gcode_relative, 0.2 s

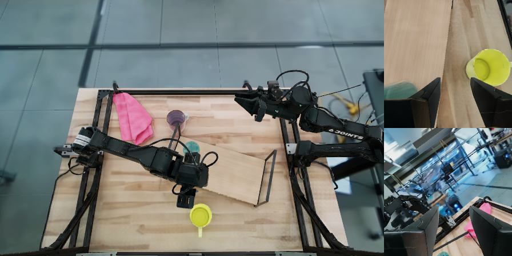R 113 -141 370, 29 95 6, 79 -20 -58, 36. L -141 -1 192, -6 -45 -89, -99 15 -1, 36. Camera -303 13 1038, 42 0 -91, 0 -100 0

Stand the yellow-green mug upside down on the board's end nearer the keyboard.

T1 G91 G1 X0.0 Y0.0 Z0.0 A0.0 B0.0 C0.0 S35.9
T2 G91 G1 X-33.7 Y-9.8 Z-27.5 A1.2 B-0.2 C-5.0 S36.3
